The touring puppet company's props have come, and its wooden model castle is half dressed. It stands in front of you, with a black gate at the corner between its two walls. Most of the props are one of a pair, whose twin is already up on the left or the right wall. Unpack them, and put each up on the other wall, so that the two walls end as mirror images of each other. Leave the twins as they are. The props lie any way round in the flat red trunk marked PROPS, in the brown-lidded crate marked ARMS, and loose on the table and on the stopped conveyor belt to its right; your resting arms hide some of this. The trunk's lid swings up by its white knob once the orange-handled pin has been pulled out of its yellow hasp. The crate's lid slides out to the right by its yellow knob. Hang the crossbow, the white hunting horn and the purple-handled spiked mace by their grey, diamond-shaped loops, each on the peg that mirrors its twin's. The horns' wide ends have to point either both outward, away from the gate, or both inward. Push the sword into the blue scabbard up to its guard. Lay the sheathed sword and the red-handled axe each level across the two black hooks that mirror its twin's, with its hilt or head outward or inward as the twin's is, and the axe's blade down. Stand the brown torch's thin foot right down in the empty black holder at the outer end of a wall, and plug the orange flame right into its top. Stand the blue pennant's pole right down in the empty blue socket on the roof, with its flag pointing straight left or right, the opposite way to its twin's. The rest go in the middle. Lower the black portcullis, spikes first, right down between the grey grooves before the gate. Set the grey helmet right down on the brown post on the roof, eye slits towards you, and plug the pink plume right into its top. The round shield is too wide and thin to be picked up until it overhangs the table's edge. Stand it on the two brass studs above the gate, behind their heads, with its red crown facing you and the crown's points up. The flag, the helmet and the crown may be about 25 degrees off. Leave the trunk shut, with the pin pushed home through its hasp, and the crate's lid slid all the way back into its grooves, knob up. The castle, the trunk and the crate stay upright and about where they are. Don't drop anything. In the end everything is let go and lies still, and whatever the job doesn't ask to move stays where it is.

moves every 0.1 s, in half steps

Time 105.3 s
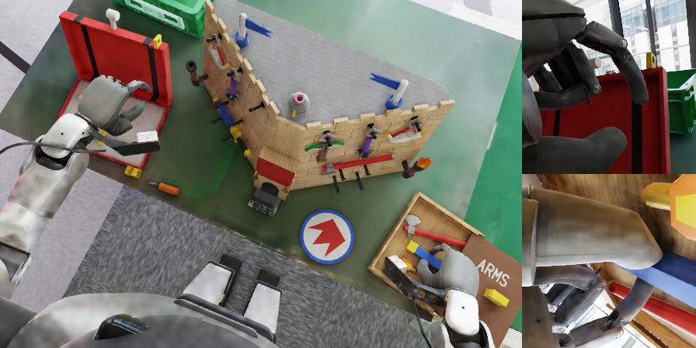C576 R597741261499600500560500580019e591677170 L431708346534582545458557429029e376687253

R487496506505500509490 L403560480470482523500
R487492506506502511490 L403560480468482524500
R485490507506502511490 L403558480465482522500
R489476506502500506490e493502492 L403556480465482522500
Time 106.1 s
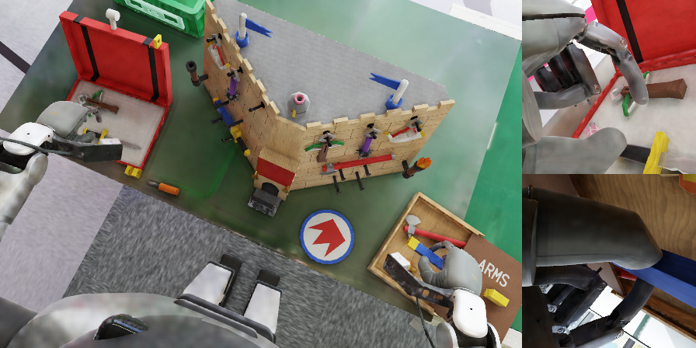C576 R595734263492600503561502579019e591676167 L397730338500600507468507405029e363680249

R500494500 L469520496486492509500
L485506501494496506500
L497500503
hold
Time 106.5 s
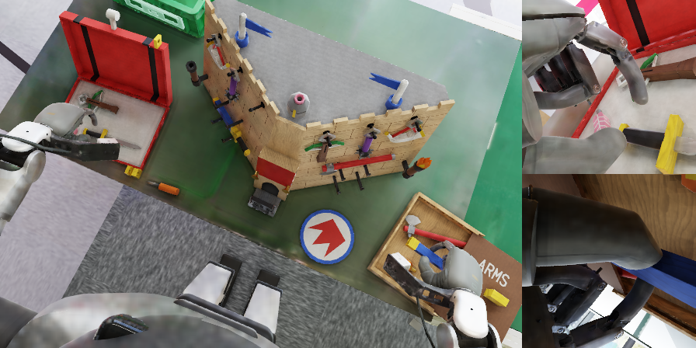C576 R595733263492600503561502579019e591676167 L393733337495600501471499404029e363680251

hold
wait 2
L496512499
L496524499500498500500
L497532499
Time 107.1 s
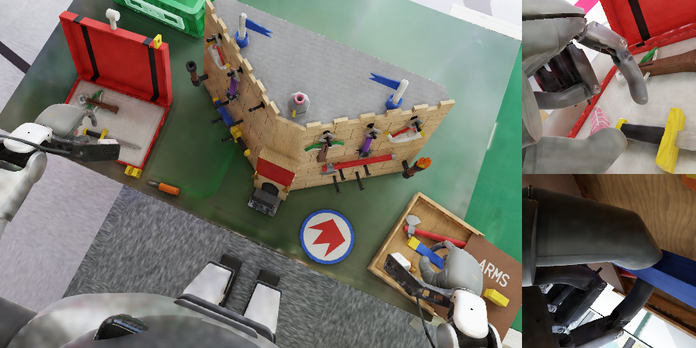C576 R595733263492600503561502579019e591676167 L392736337495600501472499404029e364680251

L501532497
L501528497
L504522499
L505514503501500497490
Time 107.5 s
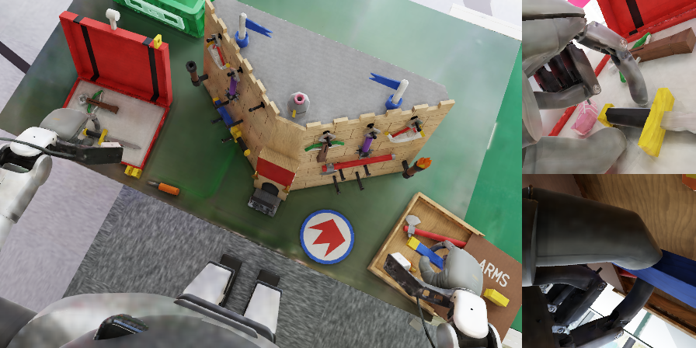C576 R595733263492600503561502579019e591676167 L392741338495600501472500404026e365681252

L504508505501500497489
L503506501500500500480
L504502499498500501485
L504502499500500500493
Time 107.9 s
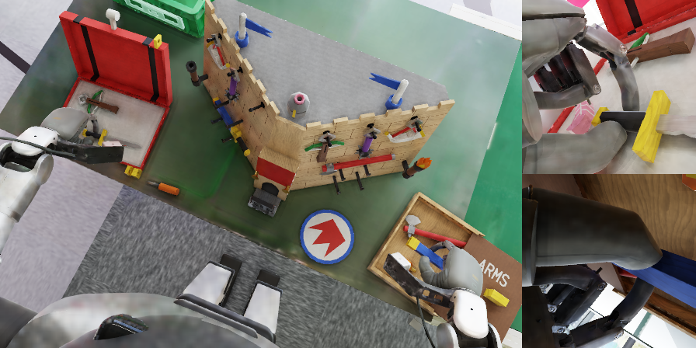C576 R595733263492600503561502579019e591676167 L392741338495600501472500404011e366681252

L504502499500500500493
L502502499499500498493
L502484499
L501468497
L498462501
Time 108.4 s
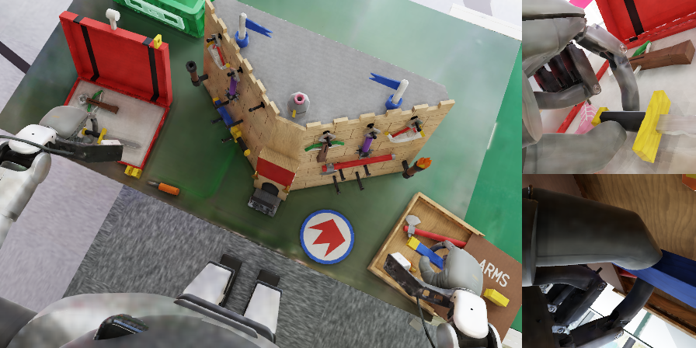C576 R595733263492600503561502579019e591676167 L393738338496600501472500404011e365681252

L498466501
L498480501
L496492501
hold
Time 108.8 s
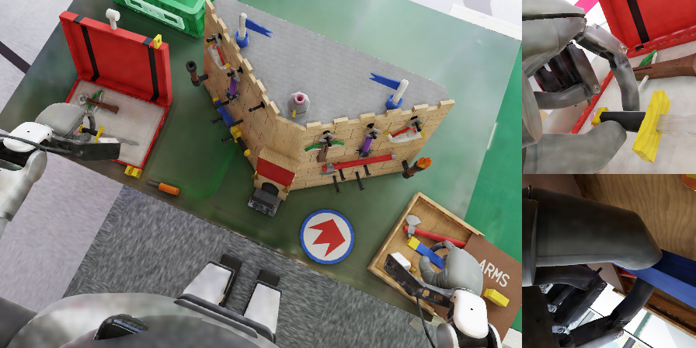C576 R595733263492600503561502579019e591676167 L392734338496600501472500404011e363680251

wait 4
R484490503500498506490 L512486498506506498493
R468480505500496513490 L524470496512512498493
R442464509502492525490 L542446492521524495493
R422454512500490532490 L555430488529532492493
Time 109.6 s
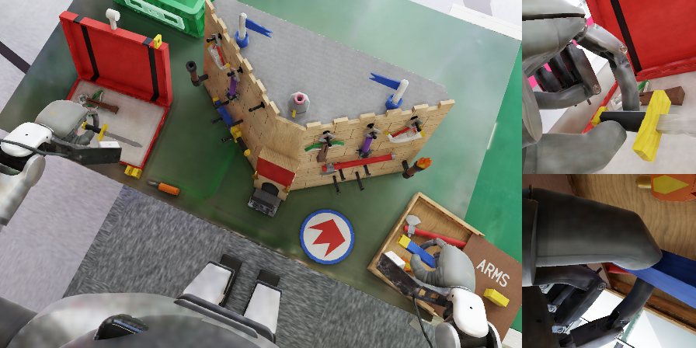C576 R585728264479598503557510581019e591676167 L399726337500599513460512409011e361679249

R403446514500490536490 L564416483535536490493
R396442516499490540490e473528509 L569408479535538490493
R393438520500488542490e467534515 L571406478535540490493
R393436520501488542490 L571404478537540490493
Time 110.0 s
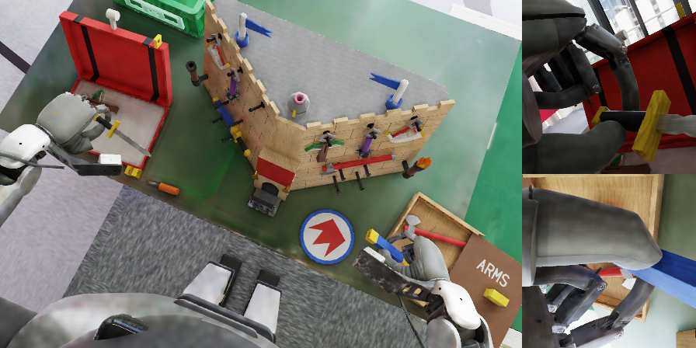C576 R563716266451587498545527585019e587680169 L414706333515592537439537430011e357676246

R394436517499490540490 L568404477537538490493
R394436517498490539490 L568404477537536490493
R392436518498488539490 L568404477539536489493
R391436516497488541490e442542541 L570402476539538489493
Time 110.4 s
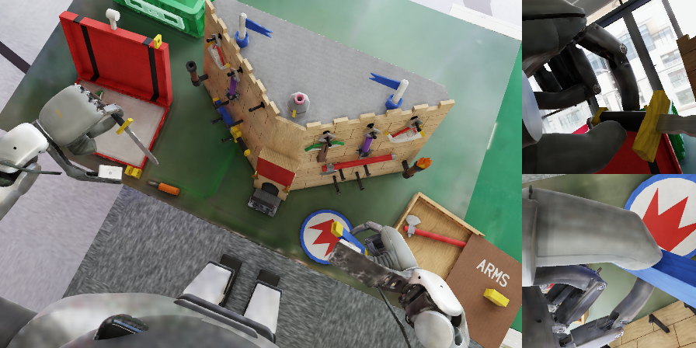C576 R541704269429569491528541587018e581686176 L428686328534577554428558462011e356674248

R393436515497488541490e439540544 L571402472537538490493
R393434515496490539490 L569400472539536489493
R393434513496488539490 L568400469540536488493
R398438509493486534490 L567400467540536488493e502482561
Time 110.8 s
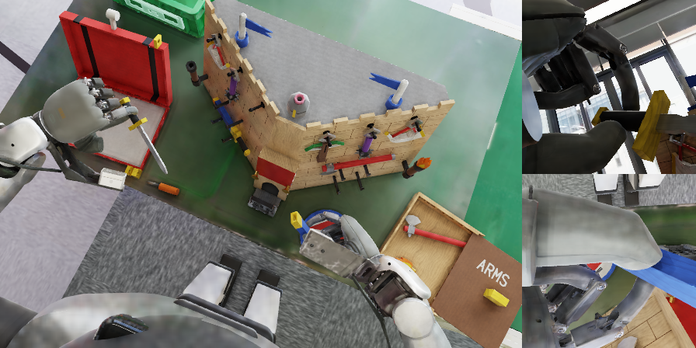C576 R518690271412543483507550587018e581687187 L442665322555558561428569499011e358674256

R402438510494486532490e547460596 L566400465540534488493e502476569
R398434511494486534490 L564400464540534488493
R393430509493486536490 L564400459542536488493
R394432511493488536490 L564400459544536487493e534480581
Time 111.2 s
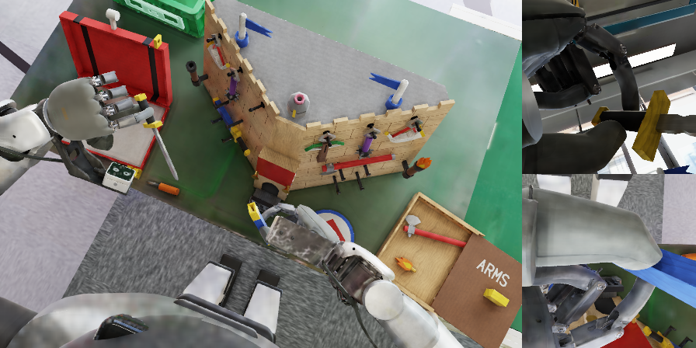C576 R496677273406518472486554583018e582684204 L455645314574534558439570537011e362671270

R406440509494490532490 L561406456542534486493e534472581
R415446505493490528490e454504558 L555418458540530488493
R442462505496492518490e476492548 L550436460534526488493
R463474504500496513490 L542448462528522488493e534478552
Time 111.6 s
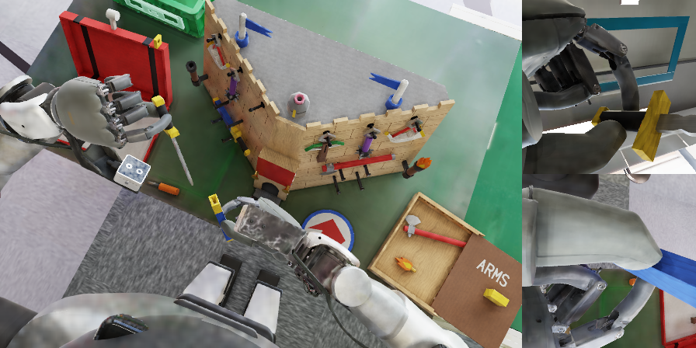C576 R482668274406501467472553580018e575685214 L466630305587513548455561566011e370668283

R482488504500498506490 L535464467525518492493e519470544
R492494501e514480523 L530476471523516494494
Re525474523 L523484475517512494494
L518488479513510496494e513484521
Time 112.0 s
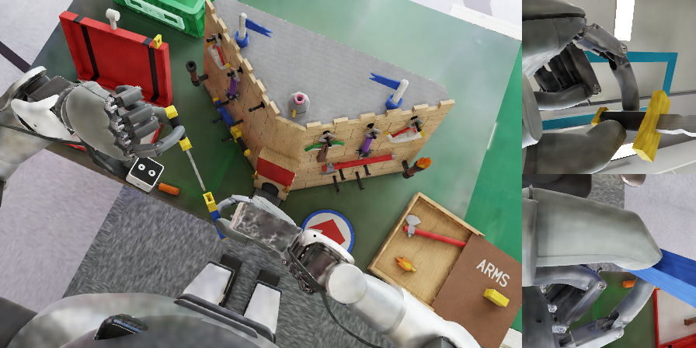C576 R480667275406499466471553579018e576682218 L471625299592503540465552578011e374664290

L511494488508506497494e501482515
hold
hold
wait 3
L499504498501502502494
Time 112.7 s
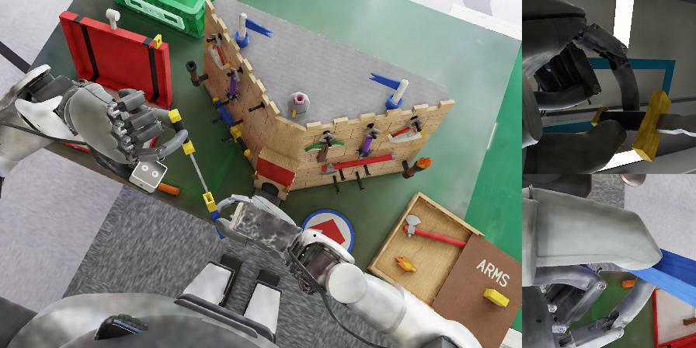C576 R480666275406499466471553580018e576682218 L472625298592501538466550580011e374662291

L501506496
L503506495501500504494
L503508495e489484506
L503508495e487482506
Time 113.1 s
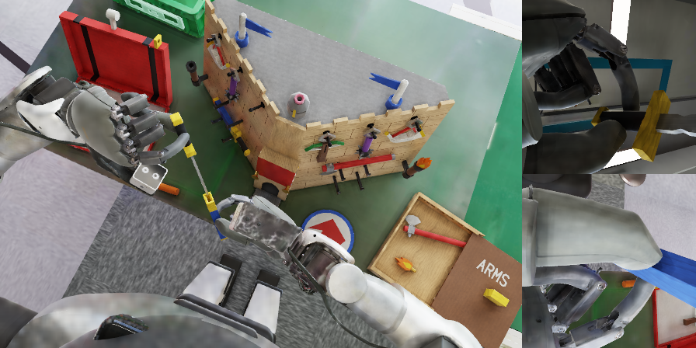C576 R480666275406499466470553580018e576682218 L472626298592503538466549580011e373661292

L502508493
L502506493501502502494
L500506494
L501508496
